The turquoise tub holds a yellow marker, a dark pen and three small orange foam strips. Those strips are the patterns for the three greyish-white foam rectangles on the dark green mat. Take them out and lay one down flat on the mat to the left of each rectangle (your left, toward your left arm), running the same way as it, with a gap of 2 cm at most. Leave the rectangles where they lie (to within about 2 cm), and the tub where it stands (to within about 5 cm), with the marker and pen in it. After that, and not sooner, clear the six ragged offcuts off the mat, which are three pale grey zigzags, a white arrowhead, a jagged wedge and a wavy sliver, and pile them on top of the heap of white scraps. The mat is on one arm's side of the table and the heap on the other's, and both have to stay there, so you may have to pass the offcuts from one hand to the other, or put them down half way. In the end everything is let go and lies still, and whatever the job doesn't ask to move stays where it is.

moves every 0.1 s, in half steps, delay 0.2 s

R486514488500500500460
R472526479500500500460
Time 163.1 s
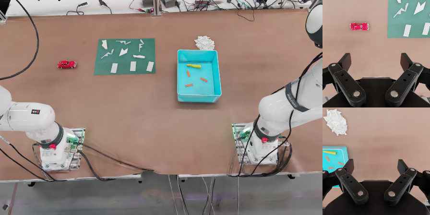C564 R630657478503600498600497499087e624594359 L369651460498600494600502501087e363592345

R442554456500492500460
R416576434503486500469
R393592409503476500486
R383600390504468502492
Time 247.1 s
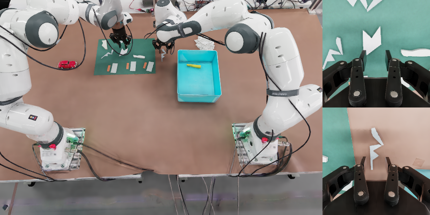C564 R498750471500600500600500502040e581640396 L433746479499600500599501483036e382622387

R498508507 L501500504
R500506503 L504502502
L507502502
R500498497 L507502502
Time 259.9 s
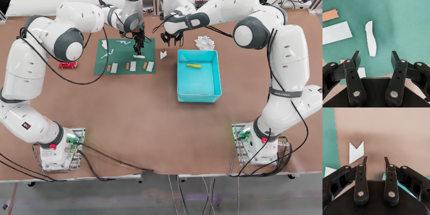C564 R509741477504600503599496512034e586631394 L462748472501600497524502597057e402630383

R462534506491510508500 L485494492504488502500
R476524509491506508500 L487494495504492502500
R481516506493504507500 L489494497504492502500
R481510504493504507500 L489494497504494502500
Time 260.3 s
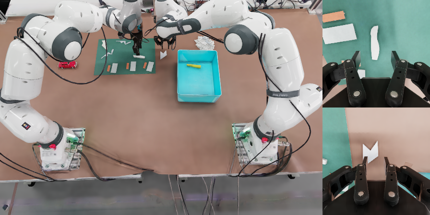C564 R501745476504600503600496505034e580638395 L460748471501600497517502599057e402628382

R480510499493502507500 L489494497504494502500
R482512498494502508500 L490494495
R483512499496502507500 L494496497
R489512500496500504500
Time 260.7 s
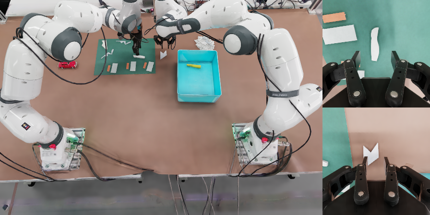C564 R501745477503600502600497503034e579640395 L459748471500600499514501599057e402627381

R491506503
R497502503 L501504501
L503504503
R503496500 L503504503
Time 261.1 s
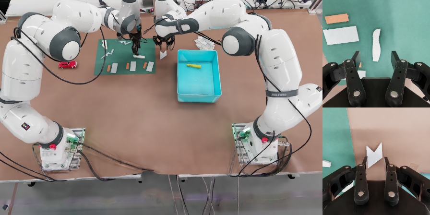C564 R499747477500600500600500502034e579642396 L458747470500600499513501599057e402626380

R503496497 L503504503
R503496497 L503504503
R503498497 L503502503
R503498497 L503502503
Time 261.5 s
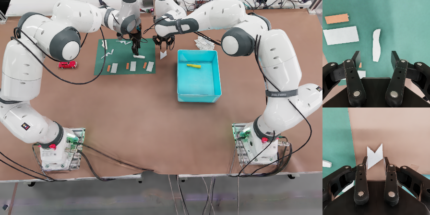C564 R498747477500600499600500502034e579642396 L458747470500600499513501599057e402626380

R503498497 L503502503
R503498497 L501502504
R503498497 L501502504
R500514497500500500527 L501518504500502500480
R499530496500500500527 L501534504500502500480
R499546496500500500526 L501548504500502500481
R496562496500502500512 L501558504
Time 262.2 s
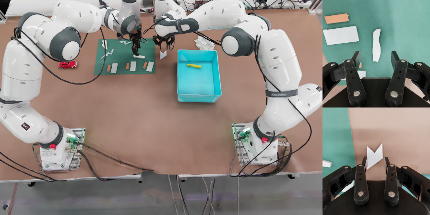C564 R499747477500600499600500503042e578643396 L458748470500600499513501599050e402626380

R496564498 L504554504
R493560504 L504548504
R491548508504504504500 L507534504
R490536510504504504500 L507524504
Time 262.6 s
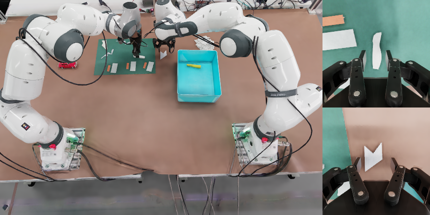C564 R499754475502600498600498503062e578645396 L457755470499600500513500599038e403629382

R490522510504504504500 L508512506
R491514508 L507504504
R490508507 L508500503
R490508507 L508500503
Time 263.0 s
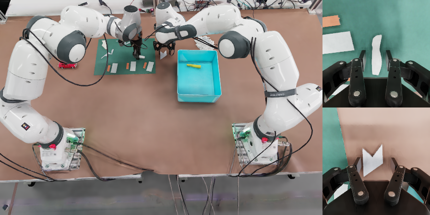C564 R499758475501600498600499503062e577647397 L457759470499600500514500599038e404632383

R490508507 L507500502
R490508507 L507502502
R491508505 L504502502
R496508504 L504502502
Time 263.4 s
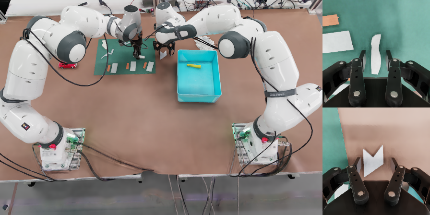C564 R499758476501600499600499503062e577647397 L458759471499600500514500599038e404632383

R497506503
hold
hold
hold
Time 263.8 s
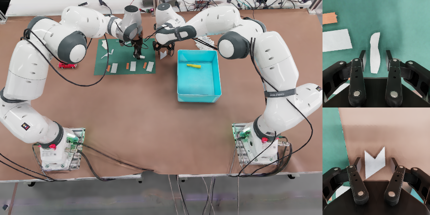C564 R498760476500600499600500501062e577648397 L458759471500600500514500599038e404632383

R500496503
hold
hold
L497498497
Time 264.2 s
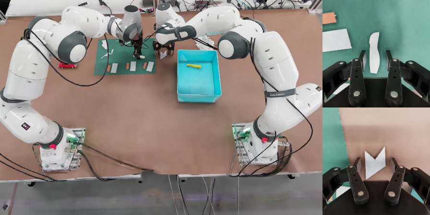C564 R498759476499600499600501501062e577648397 L458760471500600500514500599038e404633383

L499498496
R501502499
R501506499
R501506499
R503504500
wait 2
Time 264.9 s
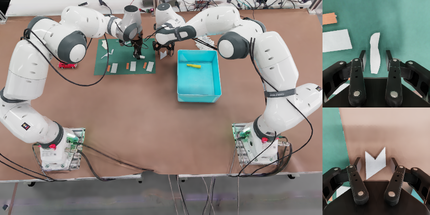C564 R498760476500600499600500501062e577648397 L458760471500600499514501599038e404633384

R501500501501500499460 L499498499500502500463
R500500500500500500460 L499498499500502500463
R500500500500500500460 L499498499500502500463
R500500500500500500460 L499498499500500500479
